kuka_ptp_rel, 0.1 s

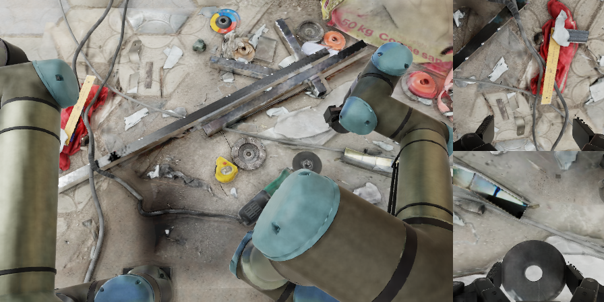R joints 57 -84 116 -123 -91 -42, 473 -368 117, 0 -1 -100, -17 99 -1, 75. L joints 101 -96 102 -116 -98 22, 500 405 327, 34 -7 -94, 21 98 0, 88. Camera 82 -3 974, 33 -2 -94, -2 -100 1

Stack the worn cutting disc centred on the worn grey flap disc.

R: PTP_REL {A1 2.51, A2 -1.36, A3 1.39, A4 0.30, A5 0.04, A6 2.52}
R: GRIP(34.5)
L: GRIP(87.2)
